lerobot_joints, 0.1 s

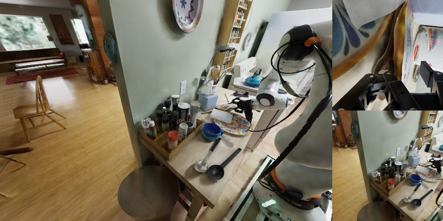R joints -45 29 -13 -123 106 126 -60, 455 -447 51, 86 2 -51, 51 7 86, 43. Camera 107 482 568, 67 -48 -57, -59 -81 0
{"j1.pos": -44.5, "j2.pos": 29.1, "j3.pos": -13.1, "j4.pos": -123.2, "j5.pos": 106.0, "j6.pos": 125.5, "j7.pos": -59.8, "grip.pos": 49}

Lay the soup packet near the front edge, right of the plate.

{"j1.pos": -44.0, "j2.pos": 29.0, "j3.pos": -12.9, "j4.pos": -123.5, "j5.pos": 107.4, "j6.pos": 126.6, "j7.pos": -61.2, "grip.pos": 49}
